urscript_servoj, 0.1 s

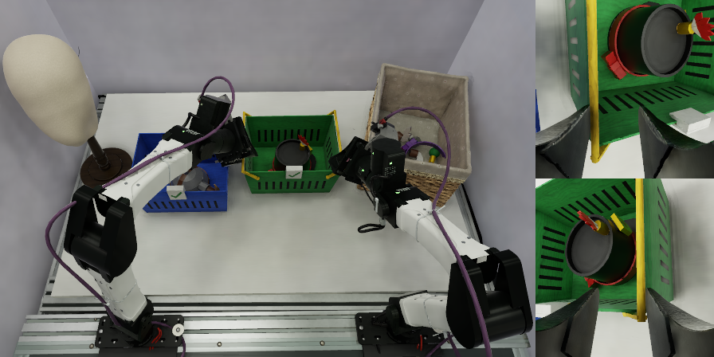R joints 13 74 42 6 -4 33, 377 -186 162, 86 27 -43, 1 -86 -51, 41. L joints -27 101 82 -26 6 -40, 404 54 160, 58 -40 -71, 2 -86 50, 40. Camera -162 3 941, 53 0 -85, -1 -100 0
servoj([0.2183, 1.2882, 0.7254, 0.1128, -0.0633, 0.5717]) # right
rq_move(148) # right
servoj([-0.4693, 1.7695, 1.4388, -0.4623, 0.1085, -0.7054]) # left
rq_move(148) # left

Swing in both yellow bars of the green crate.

servoj([0.2192, 1.2882, 0.7254, 0.1128, -0.0633, 0.5717]) # right
rq_move(176) # right
servoj([-0.4676, 1.7631, 1.4325, -0.4541, 0.1110, -0.7057]) # left
rq_move(175) # left
